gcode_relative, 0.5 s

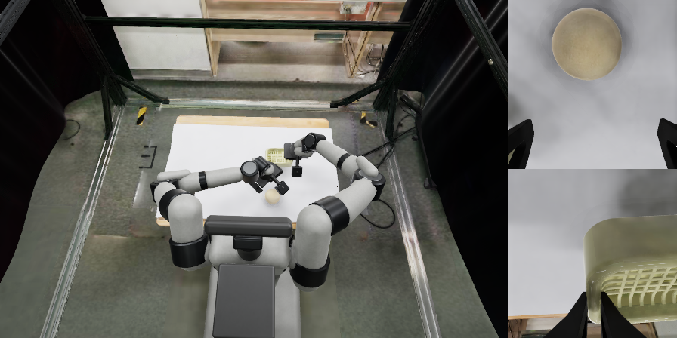R 512 -155 88, 36 9 -93, -7 100 7, 9. L 358 -37 101, 1 0 -100, -72 69 -1, 89. Camera -193 -22 1206, 49 3 -87, 4 -100 -1

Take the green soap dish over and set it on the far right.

T1 G91 G1 X32.1 Y-86.8 Z-28.0 A-0.1 B0.1 C-6.9 S0.0
T2 G91 G1 X-24.7 Y-31.2 Z-10.4 A-0.1 B0.8 C7.7 S89.8
